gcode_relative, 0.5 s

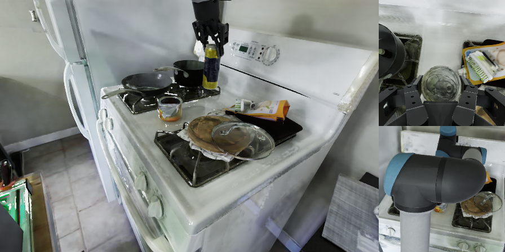R 698 159 229, 37 4 -93, 10 -99 0, 54. Camera 256 -346 350, 49 68 -54, 83 -55 5

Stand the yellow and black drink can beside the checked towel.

G91 G1 X-0.2 Y-0.7 Z-30.0 A0.0 B0.0 C0.0 S13.5
